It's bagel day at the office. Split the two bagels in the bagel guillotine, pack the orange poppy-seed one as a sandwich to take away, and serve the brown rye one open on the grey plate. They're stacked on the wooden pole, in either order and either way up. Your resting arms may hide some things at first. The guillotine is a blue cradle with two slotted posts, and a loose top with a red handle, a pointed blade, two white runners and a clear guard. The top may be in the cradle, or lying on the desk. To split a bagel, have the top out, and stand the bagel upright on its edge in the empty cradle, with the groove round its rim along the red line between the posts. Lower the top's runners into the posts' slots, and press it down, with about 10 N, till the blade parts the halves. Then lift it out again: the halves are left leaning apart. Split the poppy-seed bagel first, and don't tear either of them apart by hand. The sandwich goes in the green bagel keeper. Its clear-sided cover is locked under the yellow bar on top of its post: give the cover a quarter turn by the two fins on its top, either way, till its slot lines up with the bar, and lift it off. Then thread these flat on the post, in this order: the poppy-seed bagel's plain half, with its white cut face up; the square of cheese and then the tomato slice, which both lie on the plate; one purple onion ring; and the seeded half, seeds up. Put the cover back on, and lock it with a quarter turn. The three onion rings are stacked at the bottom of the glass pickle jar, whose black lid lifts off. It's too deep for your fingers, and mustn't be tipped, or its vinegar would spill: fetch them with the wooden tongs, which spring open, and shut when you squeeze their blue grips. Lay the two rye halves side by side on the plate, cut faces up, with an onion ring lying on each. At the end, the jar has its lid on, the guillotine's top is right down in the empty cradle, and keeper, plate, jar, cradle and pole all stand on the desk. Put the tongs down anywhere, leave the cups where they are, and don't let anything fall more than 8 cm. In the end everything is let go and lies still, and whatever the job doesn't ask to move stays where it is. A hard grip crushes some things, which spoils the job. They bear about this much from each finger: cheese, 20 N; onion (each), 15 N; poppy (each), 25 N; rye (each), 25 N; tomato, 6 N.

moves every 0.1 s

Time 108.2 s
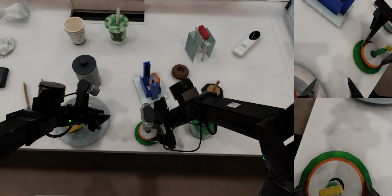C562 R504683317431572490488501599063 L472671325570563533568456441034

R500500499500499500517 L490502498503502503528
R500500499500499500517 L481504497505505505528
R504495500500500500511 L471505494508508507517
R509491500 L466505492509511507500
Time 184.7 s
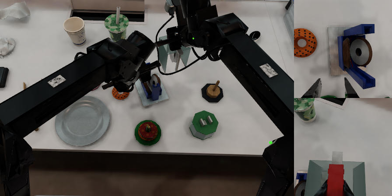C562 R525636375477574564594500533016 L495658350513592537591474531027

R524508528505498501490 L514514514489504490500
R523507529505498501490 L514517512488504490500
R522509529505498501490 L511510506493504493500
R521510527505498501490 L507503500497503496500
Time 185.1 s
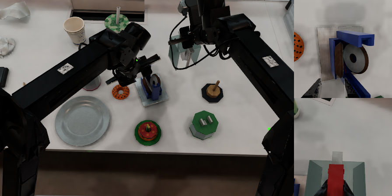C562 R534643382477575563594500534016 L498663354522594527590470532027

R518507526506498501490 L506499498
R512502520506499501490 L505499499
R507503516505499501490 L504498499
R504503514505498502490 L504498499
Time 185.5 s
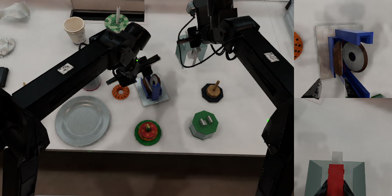C562 R541649388477574563594500534016 L498663354523594526590469532027

R503505513505498502490 L503499500
R504504512505499501490 L503499500
R504499512506500501490 L502499500
R502497512506499501490
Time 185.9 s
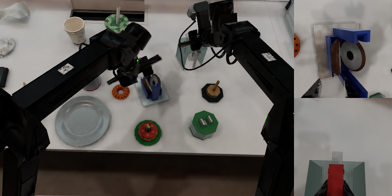C562 R543654389476574563594500535016 L499663353524593526590468531027

R502496511505499501490
R502497510505499501490
R502497510505499501490
R501496510505499501490
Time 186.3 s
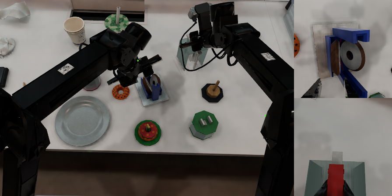C562 R544656391476574563594500535016 L499663353524593526590468531027

R500494509505500501490
R499492508505500501490
R499490508505500501490
R498490507505499501490
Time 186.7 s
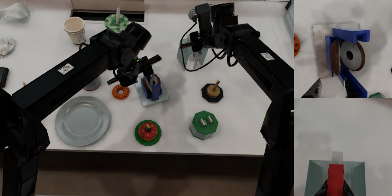C562 R544657391476574563594500535016 L499663353524593526590468531027

R499491507504500501490
R498491507504500501490
R499492506504500500490
R499493504503500500490
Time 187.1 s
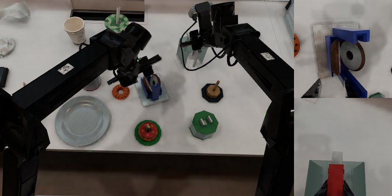C562 R544655392476572565594500535016 L499663353524593526590468531027

R500496502
R500497501
R500498501
hold
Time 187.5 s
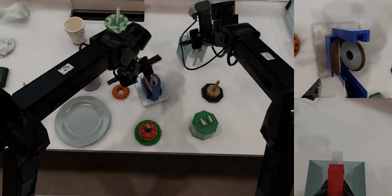C562 R544655393475571566594500535016 L499663353524593526590468531027

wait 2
R500504500
R500508500
R499510500499500500490
R500509499
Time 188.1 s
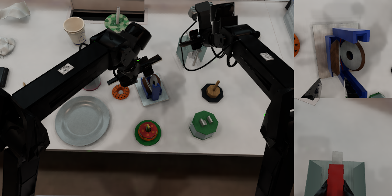C562 R544656393475571566594500535016 L499663353524593526590468531027

R500509499
R500510499
R500512499
R500511500
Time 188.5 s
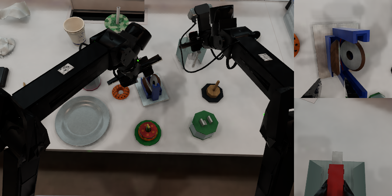C562 R544657393475571566594500535016 L499663353524593526590468531027

R500509500
R500506499
R500504499
R500504499
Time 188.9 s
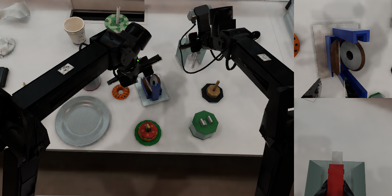C562 R544659393475571566594500535016 L499663353524593526590468531027

R500504499
R500504499
R500504499
R501503499
R500501500
R500500500
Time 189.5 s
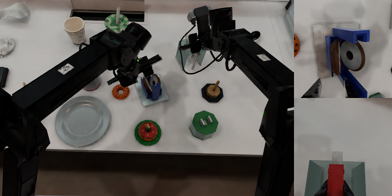C562 R544660393476571566594500535016 L499663353524593526590468531027

hold
hold
R500499500500500500540 L502505501
R500500500500500500540 L503511502499499499500
R503494492499500500540 L505518502
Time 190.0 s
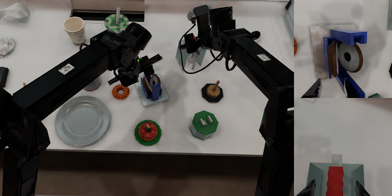C562 R544659393475570567594499535045 L500663354525593527589467531027

R505490485498500500537 L505523501497500499500
R505487483498500500524 L505521501
R505492487498500499511 L504515501
R504500490 L503513501
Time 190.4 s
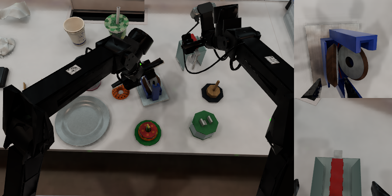C562 R545654390475570567594499535081 L502670355527593525589466532027

R503505493 L502513501
R502505495 L502514501
R502504496 L502513501
R502504496 L502512501
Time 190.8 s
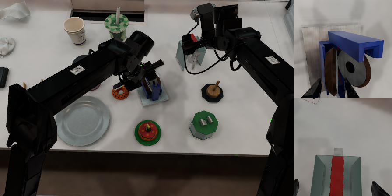C562 R545654389475571566594499535082 L503673356527593525589466532027

R502504496 L502512500
R502503497 L501511500
R501501498 L500509499
L500506499
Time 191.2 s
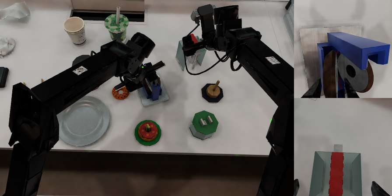C562 R546655388476572565594499535082 L503675356527593525589466532027

L500505499
L499505499
L499504499
L500504499
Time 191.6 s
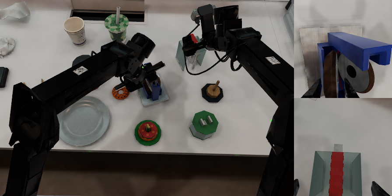C562 R546655388476572565594499535082 L503675356527593525589466532027

L499504499
L499502499
hold
hold
hold
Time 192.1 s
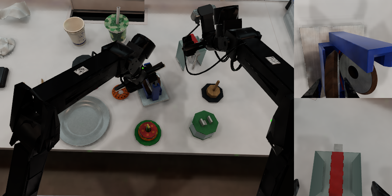C562 R546655388476572565594499535082 L503676356526593524589467532027

L500500500500500500483
L500500500500500499483
L500500500500500499490
hold
